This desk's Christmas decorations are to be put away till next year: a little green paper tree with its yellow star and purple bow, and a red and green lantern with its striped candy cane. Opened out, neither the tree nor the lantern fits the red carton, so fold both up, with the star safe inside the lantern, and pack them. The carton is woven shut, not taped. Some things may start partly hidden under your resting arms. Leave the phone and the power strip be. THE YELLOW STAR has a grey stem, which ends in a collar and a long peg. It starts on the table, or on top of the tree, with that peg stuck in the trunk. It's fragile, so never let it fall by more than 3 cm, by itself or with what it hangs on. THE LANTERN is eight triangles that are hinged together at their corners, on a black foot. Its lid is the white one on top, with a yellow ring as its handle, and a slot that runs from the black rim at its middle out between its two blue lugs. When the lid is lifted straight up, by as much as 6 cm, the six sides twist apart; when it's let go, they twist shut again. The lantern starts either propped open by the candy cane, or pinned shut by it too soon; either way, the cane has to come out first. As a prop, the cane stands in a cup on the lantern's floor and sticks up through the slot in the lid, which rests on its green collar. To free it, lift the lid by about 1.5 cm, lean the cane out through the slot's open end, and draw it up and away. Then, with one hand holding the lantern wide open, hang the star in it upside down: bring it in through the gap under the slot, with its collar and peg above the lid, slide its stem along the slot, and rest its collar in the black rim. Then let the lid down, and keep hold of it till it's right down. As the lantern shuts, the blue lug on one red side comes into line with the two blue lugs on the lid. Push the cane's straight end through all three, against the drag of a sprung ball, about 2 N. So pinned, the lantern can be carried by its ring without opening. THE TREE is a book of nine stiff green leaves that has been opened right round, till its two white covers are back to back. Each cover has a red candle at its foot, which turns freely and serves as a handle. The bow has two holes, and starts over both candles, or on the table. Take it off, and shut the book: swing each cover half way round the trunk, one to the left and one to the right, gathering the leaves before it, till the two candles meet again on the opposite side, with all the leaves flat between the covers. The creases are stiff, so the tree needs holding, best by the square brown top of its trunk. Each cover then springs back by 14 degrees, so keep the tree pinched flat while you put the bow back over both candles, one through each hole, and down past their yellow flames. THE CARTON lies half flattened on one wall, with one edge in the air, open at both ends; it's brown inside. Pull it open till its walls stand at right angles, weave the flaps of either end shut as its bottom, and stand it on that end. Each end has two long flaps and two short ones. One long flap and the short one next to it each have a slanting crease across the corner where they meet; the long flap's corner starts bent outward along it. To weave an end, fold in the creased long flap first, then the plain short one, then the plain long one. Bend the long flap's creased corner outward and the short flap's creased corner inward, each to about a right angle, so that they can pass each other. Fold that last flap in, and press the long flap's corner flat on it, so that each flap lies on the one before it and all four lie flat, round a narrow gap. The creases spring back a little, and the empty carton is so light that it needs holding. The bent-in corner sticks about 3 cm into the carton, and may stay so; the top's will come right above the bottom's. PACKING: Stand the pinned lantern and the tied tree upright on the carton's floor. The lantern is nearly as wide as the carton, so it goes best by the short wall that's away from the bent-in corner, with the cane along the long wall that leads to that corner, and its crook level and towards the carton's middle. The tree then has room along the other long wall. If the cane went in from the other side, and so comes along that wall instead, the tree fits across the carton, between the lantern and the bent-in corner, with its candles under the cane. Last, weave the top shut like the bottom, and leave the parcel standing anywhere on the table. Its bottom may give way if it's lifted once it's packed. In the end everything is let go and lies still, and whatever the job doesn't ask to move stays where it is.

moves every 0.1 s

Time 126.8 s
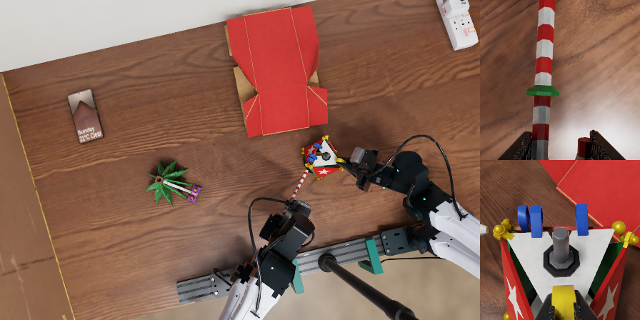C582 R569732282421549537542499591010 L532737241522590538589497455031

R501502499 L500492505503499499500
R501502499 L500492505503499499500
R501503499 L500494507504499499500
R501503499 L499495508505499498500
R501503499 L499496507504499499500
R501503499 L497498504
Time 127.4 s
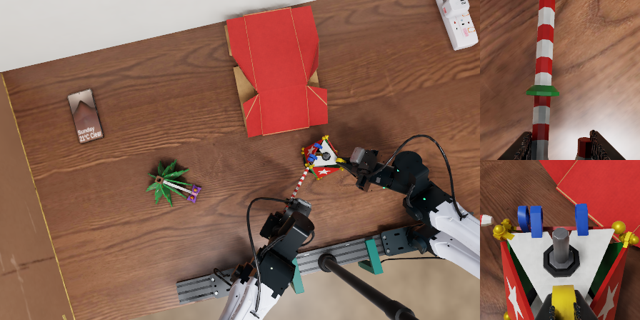C582 R569732282421549537542499591010 L533736243523588540589497455031

R501503499 L497500502
R501503499 L497500502
R501503499 L498500502
R501503499 L498500501
R501503499 L498500501
R501503499 L497500501
R501503499 L497500501
R501503499 L497500501
R501503499 L497500501
R501503499 L497500501
R501503499 L498500501
R501503499
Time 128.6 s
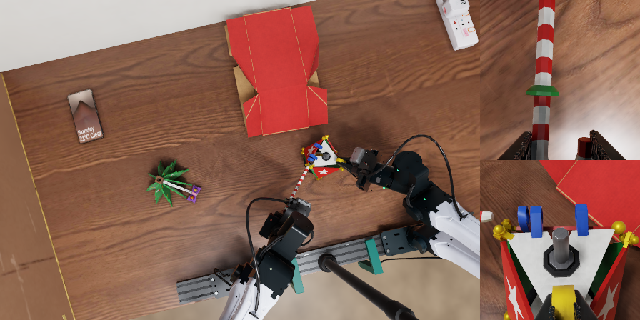C582 R569732282421549537542499591010 L533736243523588541589497455031

R501503499
R501503499
R501503499
R501503499 L500502503
R501503499 L502503505499499501500
R501503499 L502503504
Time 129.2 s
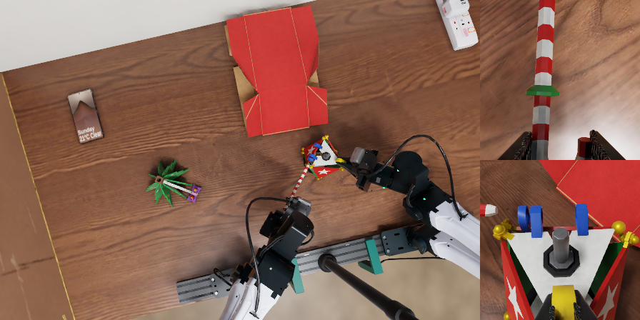C582 R569732282421549537542499591010 L533736244523587543589498455031

R501503499 L502503503
R501503499 L503501505
R501503499 L503499506
R501503499 L504498506501499499500
